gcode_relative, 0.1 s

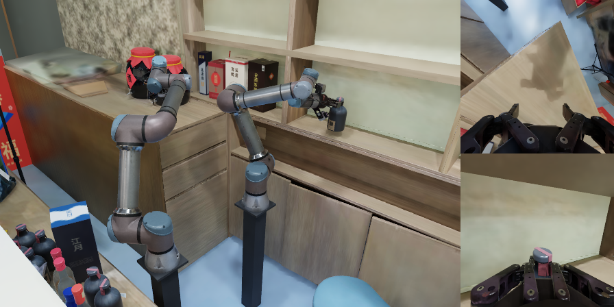R -174 -748 515, -30 -93 -21, -95 30 0, 29. L 640 -179 453, 43 -24 -87, 53 85 2, 88. Camera -1034 904 1119, 63 -62 -46, -70 -71 0

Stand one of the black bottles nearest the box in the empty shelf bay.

T1 G91 G1 X16.6 Y-7.1 Z-1.7 A0.0 B0.0 C1.4 S0.0
